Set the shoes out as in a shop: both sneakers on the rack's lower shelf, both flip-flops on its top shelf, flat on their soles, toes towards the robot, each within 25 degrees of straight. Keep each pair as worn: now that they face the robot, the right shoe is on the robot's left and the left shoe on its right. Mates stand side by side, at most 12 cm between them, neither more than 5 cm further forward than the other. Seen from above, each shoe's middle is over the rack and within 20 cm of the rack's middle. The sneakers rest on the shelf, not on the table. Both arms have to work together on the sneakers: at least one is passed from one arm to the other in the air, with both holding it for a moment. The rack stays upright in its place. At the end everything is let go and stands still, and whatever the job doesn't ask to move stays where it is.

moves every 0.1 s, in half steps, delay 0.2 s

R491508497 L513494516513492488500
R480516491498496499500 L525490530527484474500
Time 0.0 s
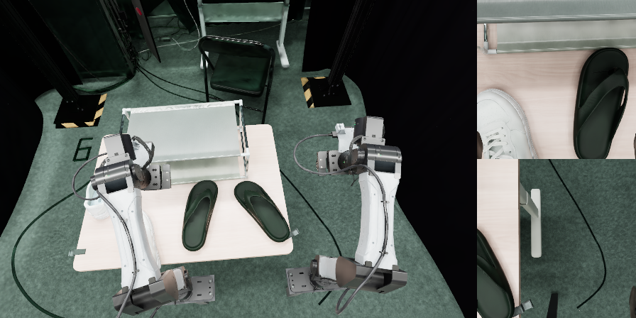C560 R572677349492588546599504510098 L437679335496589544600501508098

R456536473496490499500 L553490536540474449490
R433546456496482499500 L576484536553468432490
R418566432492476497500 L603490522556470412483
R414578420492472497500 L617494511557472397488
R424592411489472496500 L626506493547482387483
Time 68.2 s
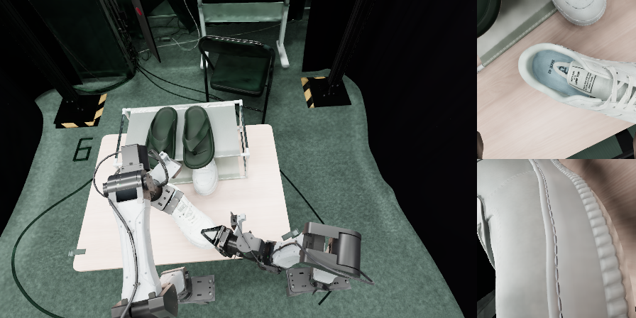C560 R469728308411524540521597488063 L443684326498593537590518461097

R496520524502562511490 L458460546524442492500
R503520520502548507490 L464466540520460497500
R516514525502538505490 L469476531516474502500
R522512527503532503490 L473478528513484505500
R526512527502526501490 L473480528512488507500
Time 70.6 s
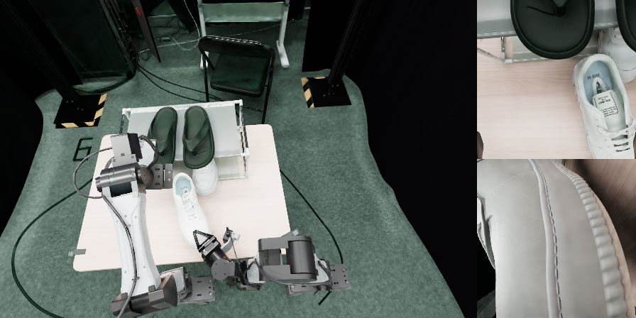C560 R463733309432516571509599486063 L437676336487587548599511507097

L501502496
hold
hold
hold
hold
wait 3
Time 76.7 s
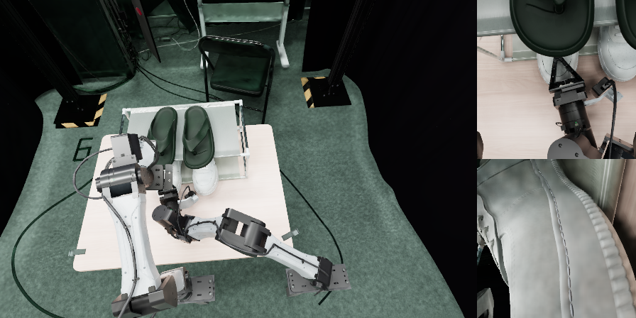C560 R430739359469518593501598482077 L437676335487587548599511507097

R562446442498494487500
R581418466500498494500
R591398489504504501500
R587382500505506508500
R563386508508508514500
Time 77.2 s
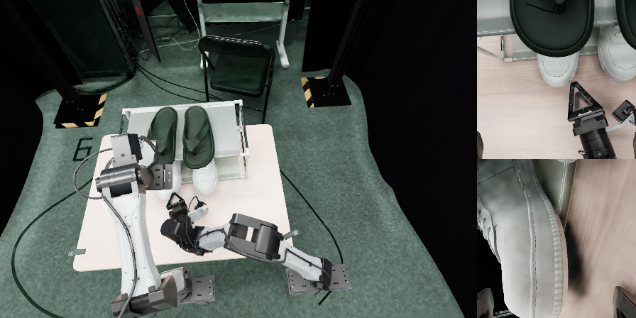C560 R442741346466528589518596476077 L437676335487587548599511507097

R545398512509508516500
R522418510509506516500
R512434509508506514500
R505434508510504514500
R501432509509504516500
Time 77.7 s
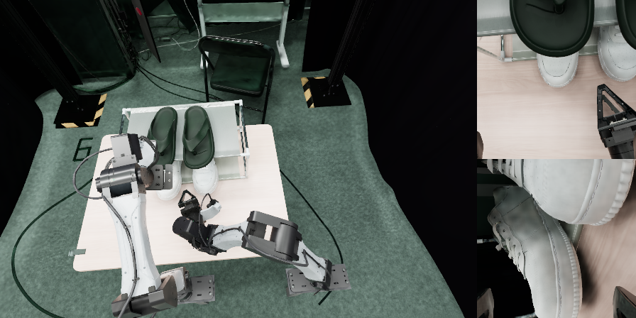C560 R453733345467530590519595476077 L437676335487587548599511507097

R501432509509504516500
R500428511509504516500
R501434509509504516500
R501450509509504512500
R502476505507504505500
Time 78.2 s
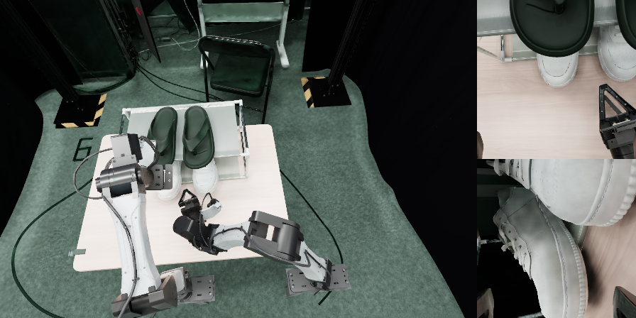C560 R453730345467528590516596476077 L437676335487587548599511507097

R503498503
R504506501
R502508501
R501508498
R501508498
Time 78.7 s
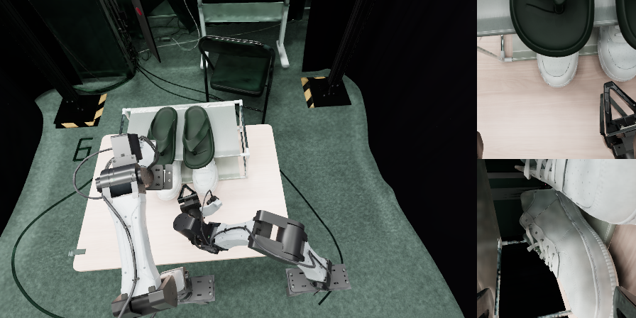C560 R453724346467523592511597480077 L437676335487587548599511507097

R499510497
R499508497
R499508497
R498508499
R498508499
R500508500
R500508500
R500508500
R498508499
R498506499
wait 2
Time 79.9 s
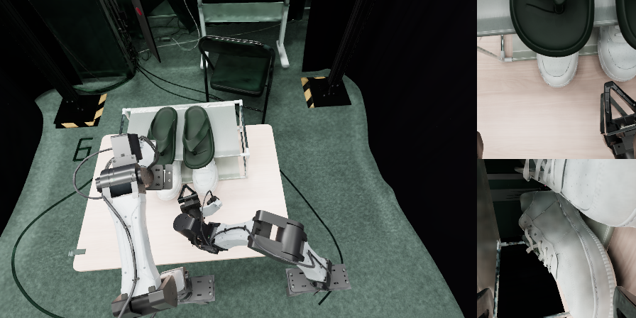C560 R453725347468523592512597480077 L437676335487587548599511507097

hold
hold
hold
hold
hold
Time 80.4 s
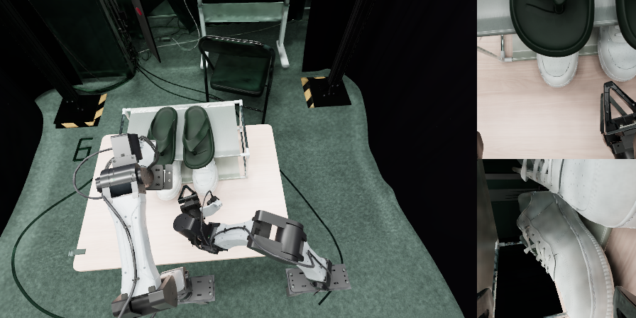C560 R453725347468524592513597479077 L437676335487587548599511507097

hold
hold
hold
hold
hold
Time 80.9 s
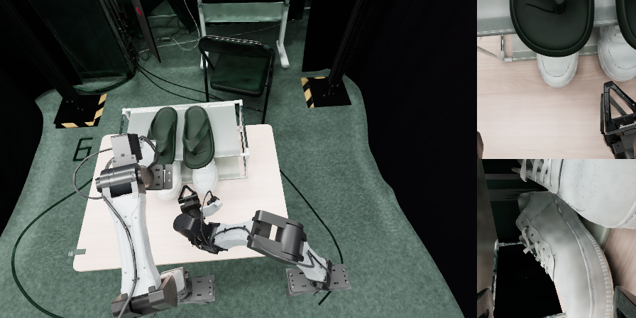C560 R453725347468524592513597479077 L437676335487587548599511507097

hold
hold
hold
hold
hold
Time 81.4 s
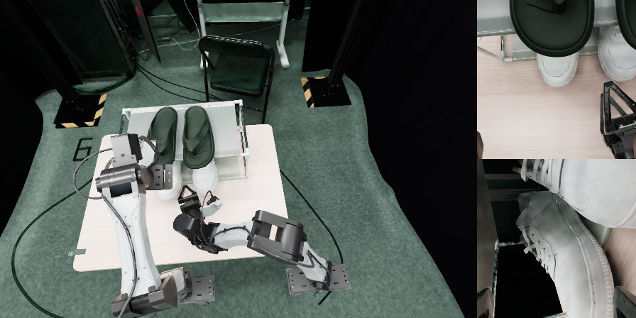C560 R453725347468524592513597479077 L437676335487587548599511507097

done
